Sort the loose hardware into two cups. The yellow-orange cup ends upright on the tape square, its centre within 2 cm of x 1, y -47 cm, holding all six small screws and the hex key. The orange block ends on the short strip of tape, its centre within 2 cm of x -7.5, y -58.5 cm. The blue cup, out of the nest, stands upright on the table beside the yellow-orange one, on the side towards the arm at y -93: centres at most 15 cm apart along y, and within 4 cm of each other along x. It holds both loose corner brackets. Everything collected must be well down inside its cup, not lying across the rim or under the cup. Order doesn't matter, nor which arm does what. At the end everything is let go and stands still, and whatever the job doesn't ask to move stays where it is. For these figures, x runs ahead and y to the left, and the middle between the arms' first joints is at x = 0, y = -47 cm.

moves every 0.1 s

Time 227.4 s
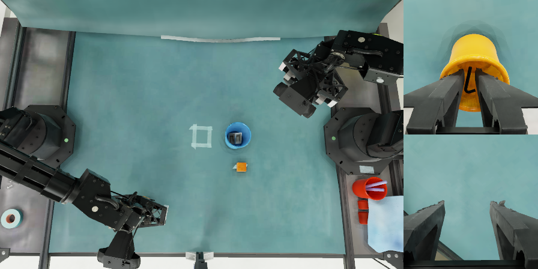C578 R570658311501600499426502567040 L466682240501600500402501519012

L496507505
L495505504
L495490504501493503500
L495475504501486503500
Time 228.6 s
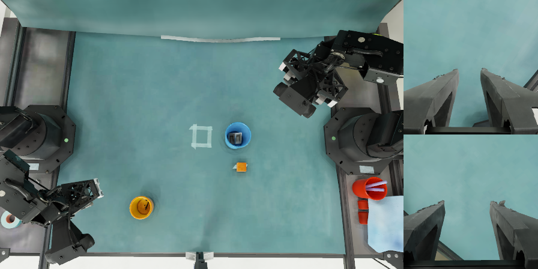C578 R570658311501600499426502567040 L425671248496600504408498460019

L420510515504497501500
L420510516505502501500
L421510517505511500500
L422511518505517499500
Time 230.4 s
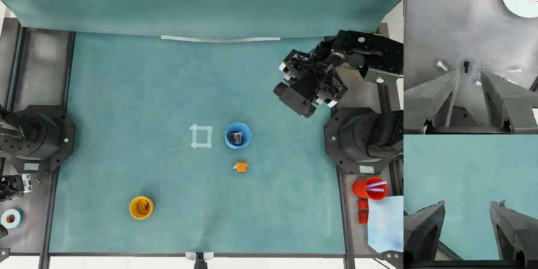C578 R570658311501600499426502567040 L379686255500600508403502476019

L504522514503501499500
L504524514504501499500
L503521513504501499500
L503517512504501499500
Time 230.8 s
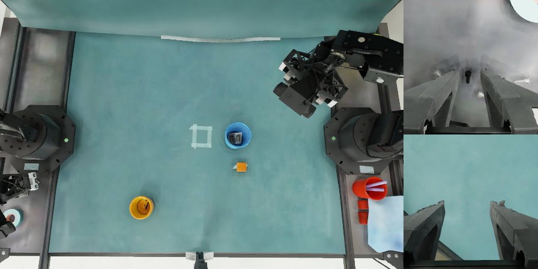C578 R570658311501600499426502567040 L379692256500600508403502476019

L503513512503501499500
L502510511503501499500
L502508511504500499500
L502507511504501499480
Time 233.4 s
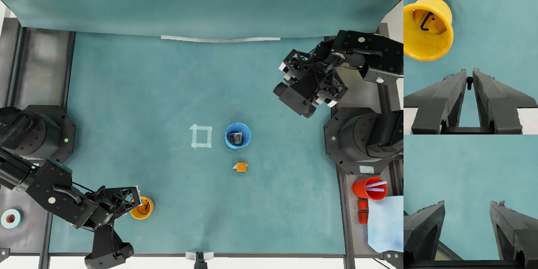C578 R570658311501600499426502567040 L455670243498600501404499473004

L551510494500510499496
L531520496500506500496
L518526498
L507530500
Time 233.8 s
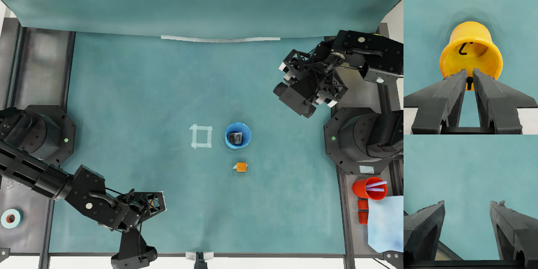C578 R570658311501600499426502567040 L466676241499600501402499480004

L503529501
L499521502
L496512503
L496506504
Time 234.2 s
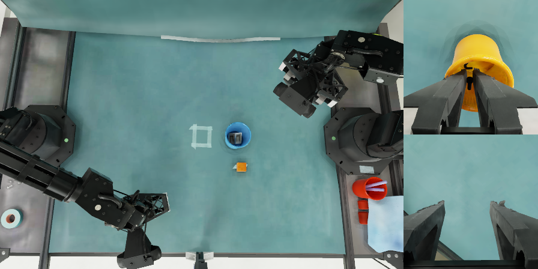C578 R570658311501600499426502567040 L467681241500600500402500480004

L496505504
L496505504
L496505504
L495505504
L495504504
L496505504
L492508505
L488510505
L490509504501500502514
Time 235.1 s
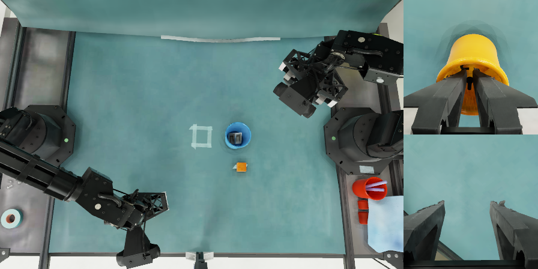C578 R570658311501600499426502567040 L466683241500600500402500480005

L493506503501500501506
L494503502
L494504503
L494490503502497503512
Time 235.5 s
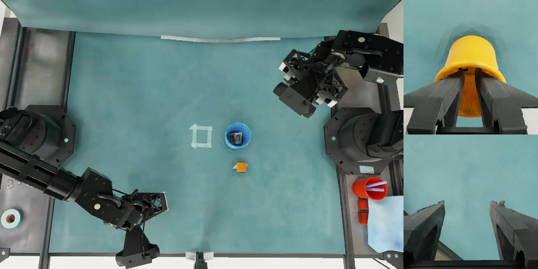C578 R570658311501600499426502567040 L465683241499600500402499479010

L494475503502493505512
L476466506503489507518
L461462508503487506511
L442475511504489506506
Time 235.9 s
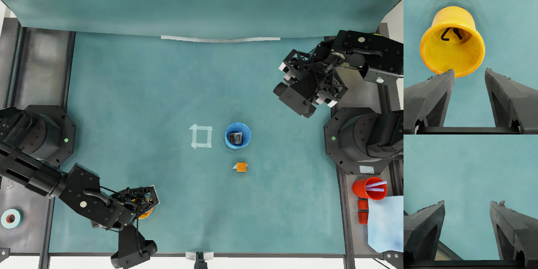C578 R570658311501600499426502567040 L457673244492600504407494465028

L427492512505492508500
L420503514506495508500
L419505515507497508500
L419507517508501507500
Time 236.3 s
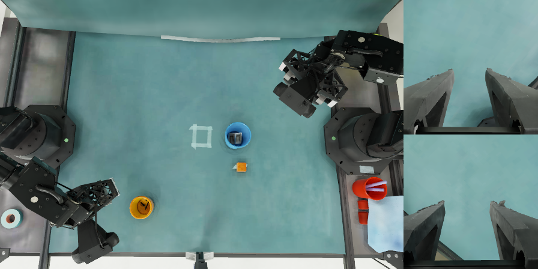C578 R570658311501600499426502567040 L432672249484598510410490457028

L419507517509505506500
L420508518511512505500
L421508520512517504500
L425508520512525502500
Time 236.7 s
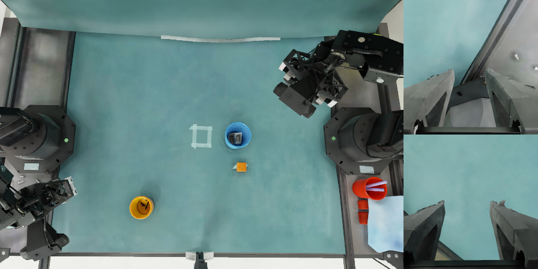C578 R570658311501600499426502567040 L408673253482596521407490466028

L429508521512530501500
L437508520512533499500
L443507520511533497500
L452517519509529496500
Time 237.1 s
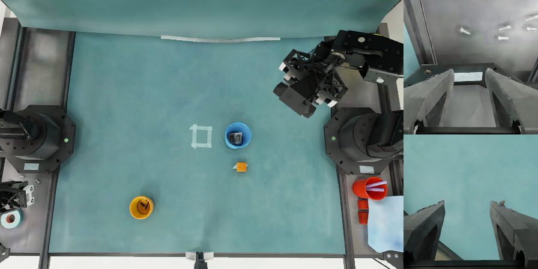C578 R570658311501600499426502567040 L383676258497593536400495507028

L457527518509526495500
L474535515507514496500
L487537513505504498500
L498525509503499499500
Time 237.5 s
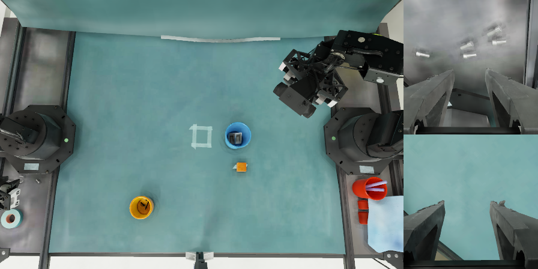C578 R570658311501600499426502567040 L373686260506592539403497523028

L501513510503499498500
L502505510504500498500
L502504510504500499500
L502503510504501499500
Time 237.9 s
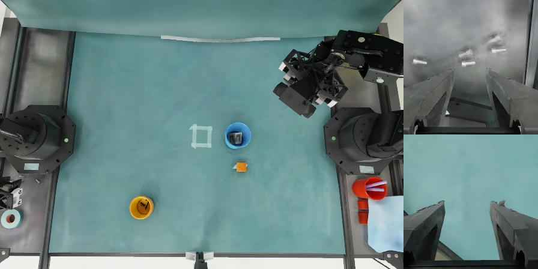C578 R570658311501600499426502567040 L373687260506592539402497521028

L502503509503501499500
L503503509503501498500
L503503510504501498500
L504508512504501499500
L505513514503501499500
L506515516503501499500
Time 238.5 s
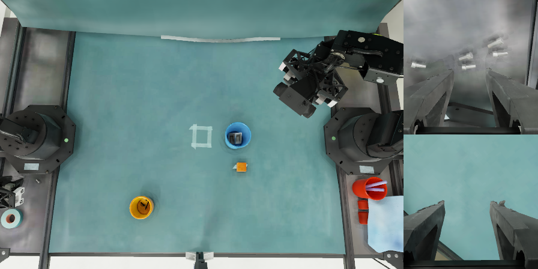C578 R570658311501600499426502567040 L373689261506592539402497521028

L505514516504501499500
L504512516504501499500
L504509515504501499500
L504506514504501498500
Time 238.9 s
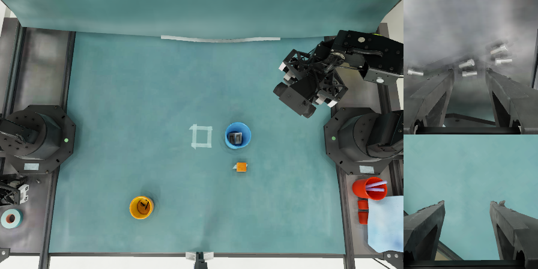C578 R570658311501600499426502567040 L374692262506592539402497521028

L504504513504501498500
L504503512504501499500
L503503511504501499500
L503503511504501499500
L503503511504501499500
L504502511504501499500
L504502511504501498500
L503502510503501498500
L504504512503501499500
L505506513504501499500
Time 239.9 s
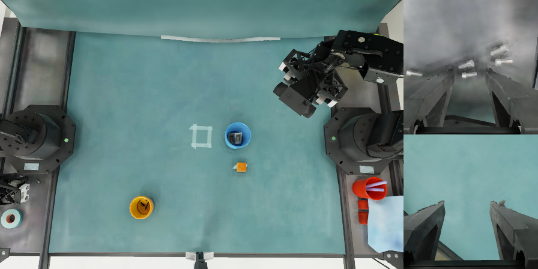C578 R570658311501600499426502567040 L374693263506592539402497521028

L504505512504501499500
L504505512504501498500
L504504511504501499471
L504503511504501499471
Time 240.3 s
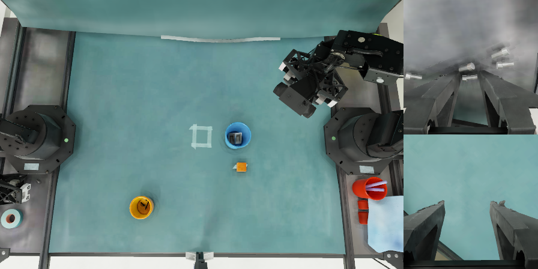C578 R570658311501600499426502567040 L374694263506592539402497522015

L504502512504501499484
L504502511503500499488
L504502511504500498488
L504502510503500498488
L503490504502503501490
L502477497501505503490
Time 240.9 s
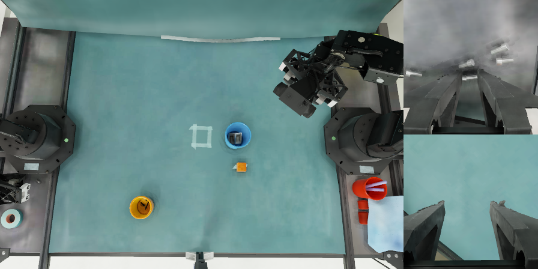C578 R570658311501600499426502567040 L374693263506592539403497522013

L507455495498506505490
L513440496495506507490
L532449496494493506490
L547463495494478505490
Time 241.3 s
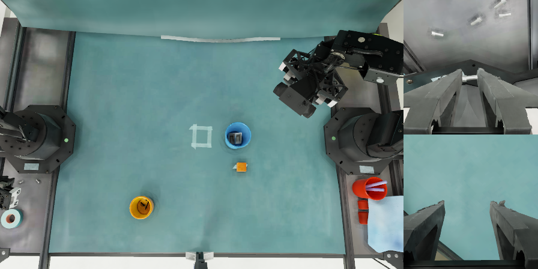C578 R570658311501600499426502567040 L380674259497595532403489524013

L560482492494468503490
L564492491494466503490
L569497490493471501490
L573499488492475499490
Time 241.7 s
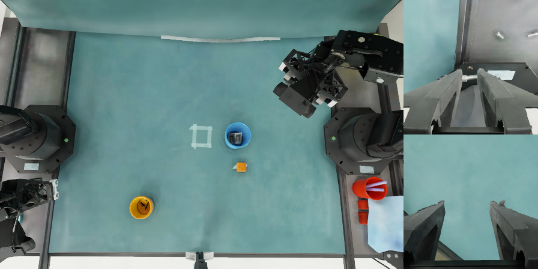C578 R570658311501600499426502567040 L403670254485597518402487487013

L575500487492483498490
L577501487493490497490
L577501487494497495490
L577501487495501494490
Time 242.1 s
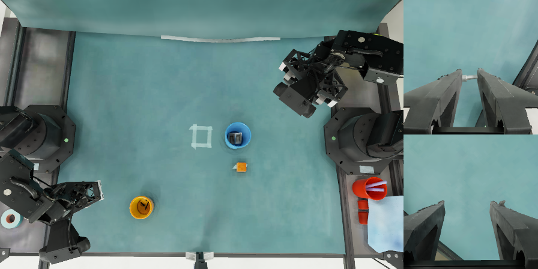C578 R570658311501600499426502567040 L430669248488599506403490478013

L576501487496506494490
L577501487497508494490
L568505489498509494490
L560508490498509494490
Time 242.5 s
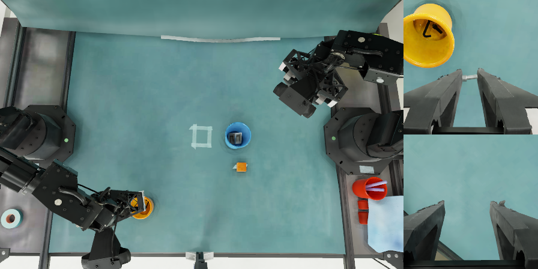C578 R570658311501600499426502567040 L456670243496600502401497488013

L539518494499506497490
L522526496
L509530499
L504531500
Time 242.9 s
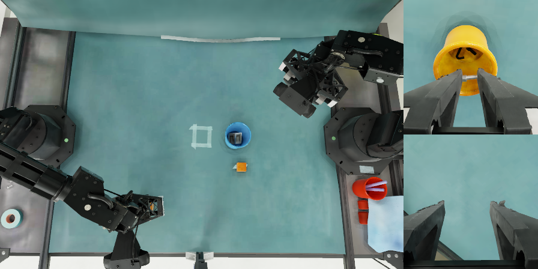C578 R570658311501600499426502567040 L464677241499600501400499492013

L500521502
L497513503
L496506504
L496505505
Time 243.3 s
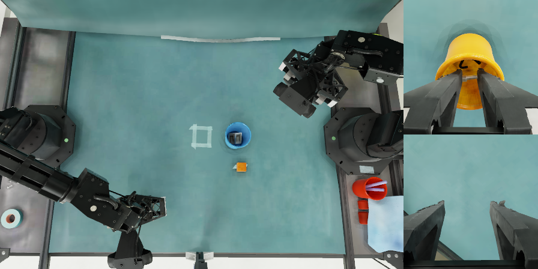C578 R570658311501600499426502567040 L465681240500600500400500492013

L496505505
L496504504
L496505504
L495505504
L495506505501500501514
L496507505501500501505
L496505505
L496505505
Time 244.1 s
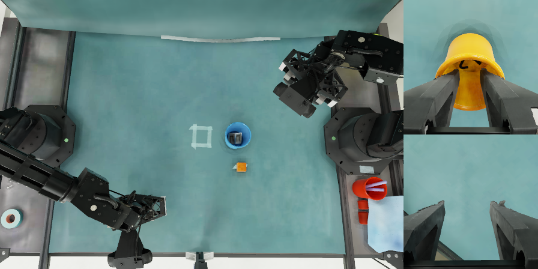C578 R570658311501600499426502567040 L465681240500600500400500492018

L495490505501495502504
L495476504501490502500
L479466506501485501507
L465461506499482499505
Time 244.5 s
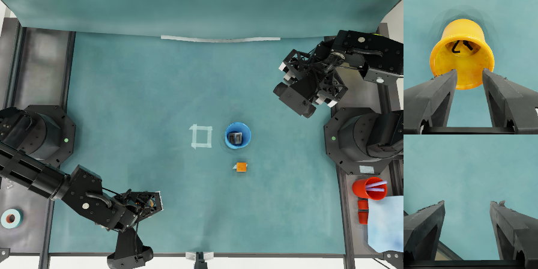C578 R570658311501600499426502567040 L462674242498600502403499477024

L442477508499484499500
L427494508500487500500
L421504509501490501500
L420508511501493501500
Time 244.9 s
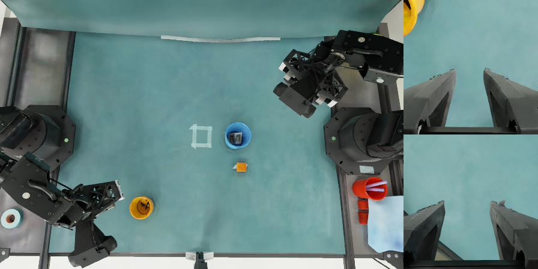C578 R570658311501600499426502567040 L442670245499600501408500461025

L421509512500497501500
L422510513
L422511514501505501500
L422511514502510501500
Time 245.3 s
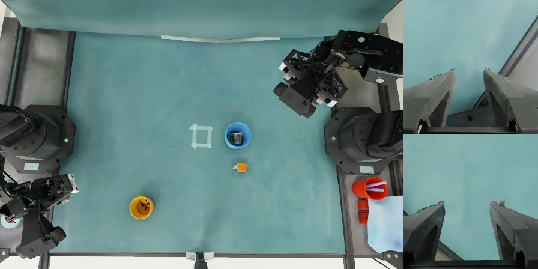C578 R570658311501600499426502567040 L412672249500600499409500459025

L421511515502518501500
L422512516503525501500
L423513518503529501500
L426513518503532500500
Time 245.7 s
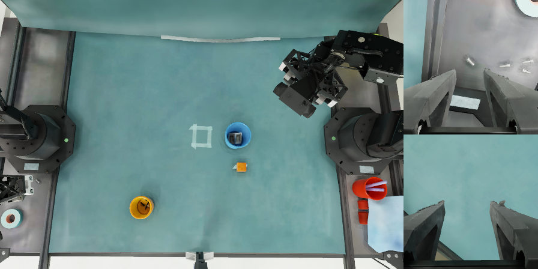C578 R570658311501600499426502567040 L384674253499600499401499487025

L438522517503526499500
L450531515503520499500
L471537511503510498500
L487539508503503498500
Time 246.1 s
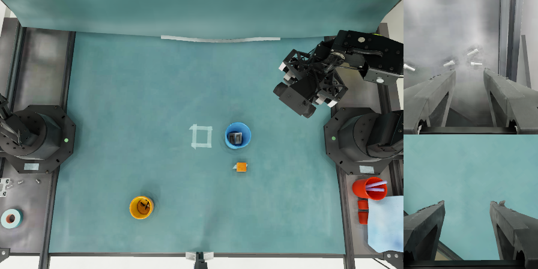C578 R570658311501600499426502567040 L367682256498600499400498508025

L498528507503499498500
L503516507503500498500
L504508507503501498500
L505507508503501498500
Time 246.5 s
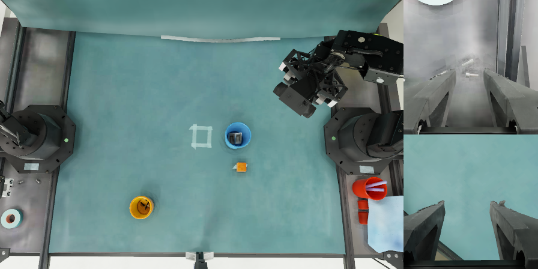C578 R570658311501600499426502567040 L366686256498600499400498506025

L504506508503501498500
L504506508503501498500
L504506508503501498500
L505506508503501498500
L506513508503501498500
L507521507503501498500
L507523508503500498500
L507522509503500498500
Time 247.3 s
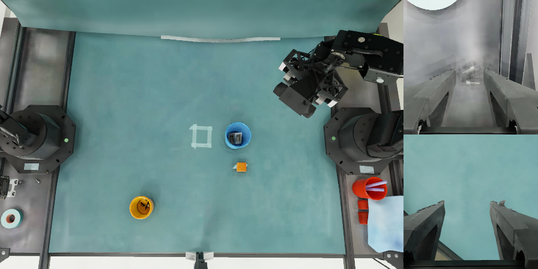C578 R570658311501600499426502567040 L366691256498600499400498507025

L506517508503500498500
L506514509503500498500
L506511509503500498500
L506509509503500498500
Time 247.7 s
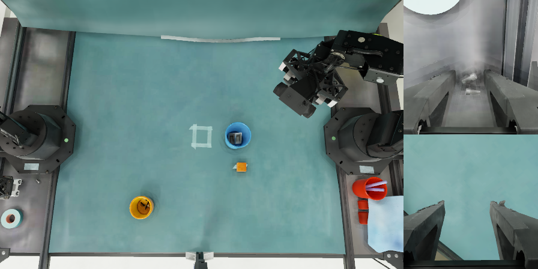C578 R570658311501600499426502567040 L366694256498600499400498507025

L506507508503500498475
L506506509503501497475
L506506509503500498486
L506506509503500498489
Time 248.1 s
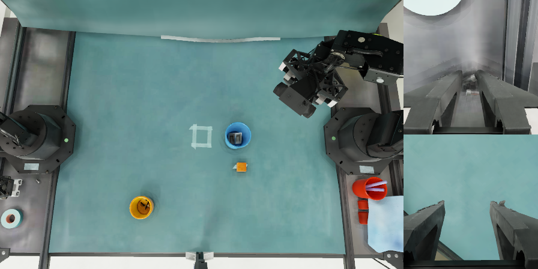C578 R570658311501600499426502567040 L366694256498600499400498507012

L506506509503501498489
L506506509503501498489
L506493509503505498490
L506480509503509498490
L509460507503512498490
L511446503502514498490
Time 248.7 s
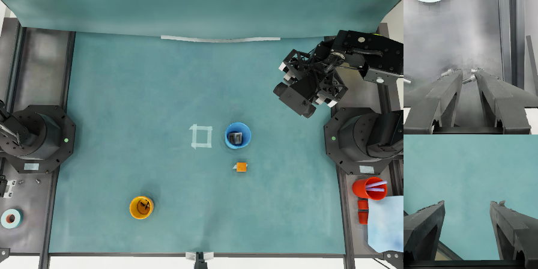C578 R570658311501600499426502567040 L367684257499600501402499519012

L531451500502501498490
L548460496501488499490
L565478494502475499490
L570490493502470499490
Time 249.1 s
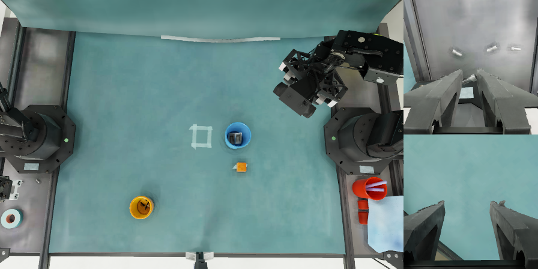C578 R570658311501600499426502567040 L384671254499600500400499504012

L572497493502471499490
L572499492502474500490
L571501493502480500490
L571501492502485500490
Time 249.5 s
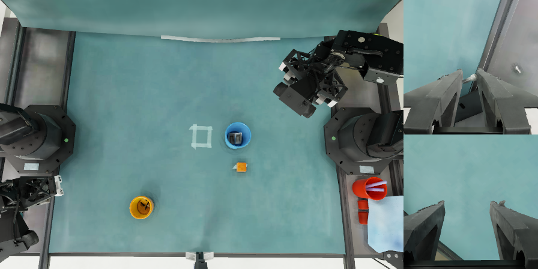C578 R570658311501600499426502567040 L410670250499600500403499475012

L571501492502491501490
L572500491501496501490
L572500491501500501490
L572500491501504500490
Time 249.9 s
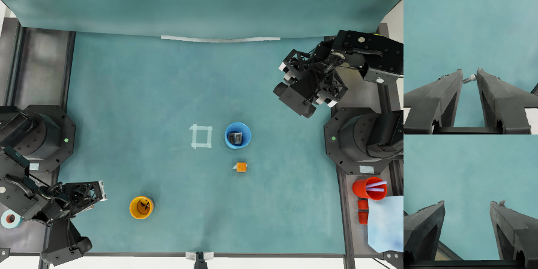C578 R570658311501600499426502567040 L432669247499600500404499471012

L571501491501507500490
L571501491501510501490
L559507494501509501490
L548511496501507501490
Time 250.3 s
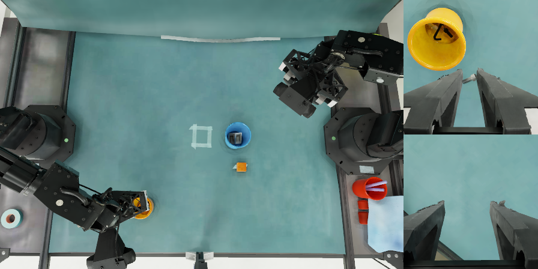C578 R570658311501600499426502567040 L458670242499600501402499483012

L529520497501505501490
L517526498
L507528499
L503529500
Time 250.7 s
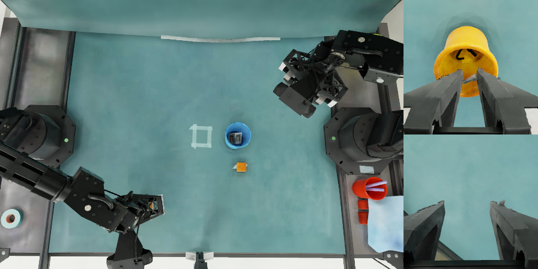C578 R570658311501600499426502567040 L465678240499600501401499486012

L499520503
L497512505
L496507505
L496506505
